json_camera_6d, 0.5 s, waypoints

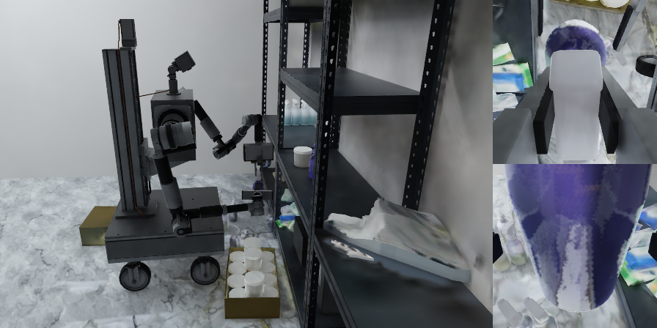R 59 155 1973, 3 1 100, 100 1 -4, 82. L 62 51 1954, 0 94 34, -99 5 -13, 18. Camera 1241, 0 -94 -34
{"right": {"position": [0.059, 0.155, 1.973], "rotation": [0.014, -1.000, 0.011, 0.999, 0.013, -0.035], "gripper": 0.082}, "left": {"position": [0.062, 0.051, 1.954], "rotation": [0.135, 0.338, -0.931, -0.991, 0.047, -0.127], "gripper": 0.018}}

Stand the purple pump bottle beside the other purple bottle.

{"right": {"position": [0.059, 0.148, 1.992], "rotation": [0.007, -1.000, 0.004, 1.000, 0.007, -0.030], "gripper": 0.024}, "left": {"position": [0.061, 0.051, 1.953], "rotation": [0.136, 0.339, -0.931, -0.991, 0.047, -0.128], "gripper": 0.000}}
